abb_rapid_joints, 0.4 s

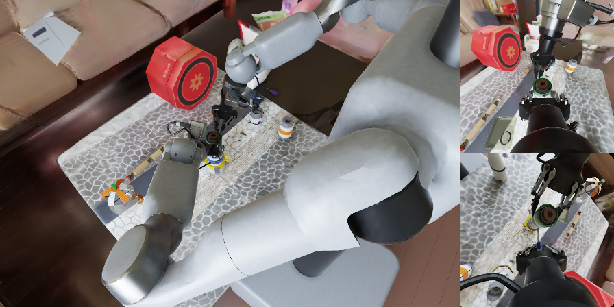R joints 5 54 -71 82 -5 -12 -46, 505 -87 123, 16 23 -96, 81 53 26, 12. L joints 13 -48 54 -89 -44 20 18, 461 -16 154, 23 -67 -71, -94 -33 1, 56. Camera 28 449 992, 36 -46 -82, -79 -62 0
T_ROB_R: MoveAbsJ [5.5,53.9,-70.5,81.6,-5.2,-11.9,-45.8], vmax, fine, tool0;
T_ROB_R: g_MoveTo 12.0;
T_ROB_L: MoveAbsJ [13.4,-48.3,54.1,-89.5,-44.3,20.0,17.8], vmax, fine, tool0;
T_ROB_L: g_MoveTo 55.9;

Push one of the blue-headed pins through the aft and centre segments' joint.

T_ROB_R: MoveAbsJ [6.0,54.4,-71.0,80.9,-5.8,-9.5,-46.0], vmax, fine, tool0;
T_ROB_R: g_MoveTo 0.0;
T_ROB_L: MoveAbsJ [13.4,-48.3,54.1,-89.5,-44.3,19.9,17.8], vmax, fine, tool0;
T_ROB_L: g_MoveTo 14.8;
